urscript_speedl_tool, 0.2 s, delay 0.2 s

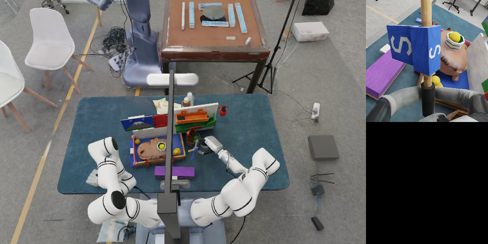R 78 1133 512, -87 48 -11, -31 -36 88, 15, tips 3 99 117, -12 115 149, -15 79 83, -30 81 74, -49 81 77. L -445 1211 368, 19 90 39, -95 7 30, 63, tips 8 82 134, 26 137 148, 27 71 84, 38 80 72, 51 86 60. Camera 1290, 0 85 52, 100 0 0

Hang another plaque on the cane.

speedl(in_tool([0.000, 0.000, 0.000, 0.00, 0.00, 0.00]), a=5) # right
rq_move(255) # right
set_thumb([0.000, 0.000, 0.000]) # right
set_index([0.000, 0.000, 0.000]) # right
set_middle([0.000, 0.000, 0.000]) # right
set_ring([0.000, 0.000, 0.000]) # right
set_little([0.000, 0.000, 0.000]) # right
speedl(in_tool([0.024, 0.029, 0.011, -0.07, -0.04, 0.03]), a=5) # left
rq_move(79) # left
set_thumb([0.000, 0.000, 0.000]) # left
set_index([0.000, 0.000, 0.000]) # left
set_middle([0.000, 0.000, 0.000]) # left
set_ring([0.000, 0.000, 0.000]) # left
set_little([0.000, 0.000, 0.000]) # left
